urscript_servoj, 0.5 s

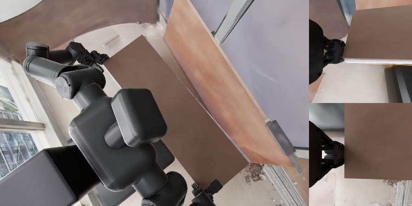R joints 35 -32 -15 -102 -22 62 15, 105 -468 -2, 7 0 -100, 1 -100 0, 0. L joints 44 54 -2 -75 -36 -9 -4, 144 547 0, 44 1 -90, -90 -1 -44, 0. Camera 92 -62 1325, 10 13 -99, 79 -61 0
servoj([0.6192, -0.5610, -0.2568, -1.7748, -0.3831, 1.0864, 0.2577]) # right
rq_move(255) # right
servoj([0.7681, 0.9454, -0.0385, -1.3134, -0.6246, -0.1649, -0.0775]) # left
rq_move(255) # left

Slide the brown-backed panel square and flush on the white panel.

servoj([0.5929, -0.5756, -0.2429, -1.7628, -0.3826, 1.0978, 0.2650]) # right
servoj([0.8062, 0.9324, -0.0286, -1.3589, -0.6223, -0.1328, -0.0811]) # left
